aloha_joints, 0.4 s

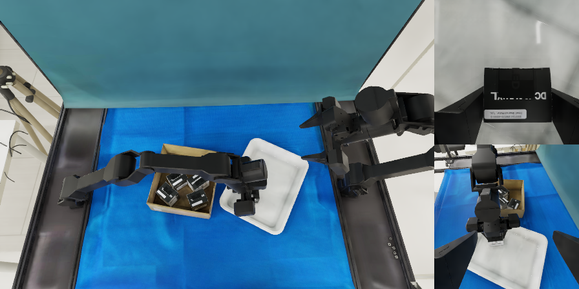R joints -1 51 77 -65 0 0, 30 -235 322, 10 78 -62, 99 -13 -1, 86. L joints -6 143 129 -50 0 0, -11 -121 44, -2 -43 -90, -100 3 1, 57. Camera -280 -5 940, 45 -1 -89, -4 -100 -1
[-0.108, 2.499, 2.252, -0.876, 0.007, 0.008, 0.66, -0.015, 0.882, 1.342, -1.133, -0.007, 0.004, 1.00]

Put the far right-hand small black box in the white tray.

[-0.107, 2.501, 2.256, -0.877, 0.007, 0.009, 0.81, -0.015, 0.882, 1.342, -1.133, -0.007, 0.004, 1.00]
